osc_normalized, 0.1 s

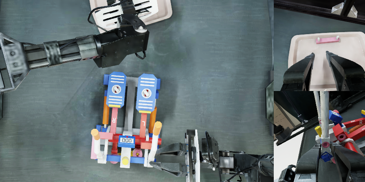R -139 -48 115, 7 100 1, 89 -5 -46, 14. L 279 39 71, 68 21 -71, 28 -96 -1, 21. Camera 3 6 871, 3 -2 -100, 0 -100 2

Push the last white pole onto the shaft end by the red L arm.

[0.000, 0.000, 0.000, 0.000, 0.000, 0.000, 1.00, 0.015, 0.003, -0.013, 0.001, 0.003, 0.009, 0.28]
